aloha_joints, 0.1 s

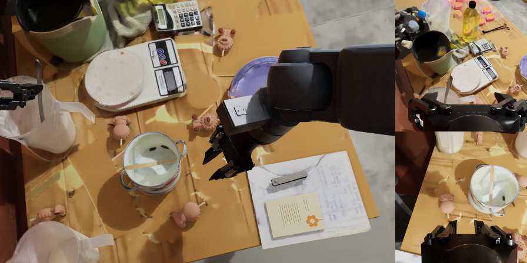R joints -112 -68 70 110 77 -5 -35, 336 47 97, -18 47 -86, 93 38 1, 31. L joints 50 80 -4 -118 -136 24 34, 418 332 324, 54 -15 -83, -26 -96 1, 103. Camera 141 -4 855, 34 9 -94, 2 -100 -9
[0.873, 1.396, -0.067, -2.062, -2.374, 0.419, 0.595, 1.00, -1.947, -1.188, 1.228, 1.920, 1.336, -0.091, -0.619, 0.30]

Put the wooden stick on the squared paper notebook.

[0.873, 1.396, -0.067, -2.062, -2.374, 0.419, 0.595, 1.00, -2.053, -1.278, 1.332, 1.745, 1.383, -0.084, -0.684, 0.29]
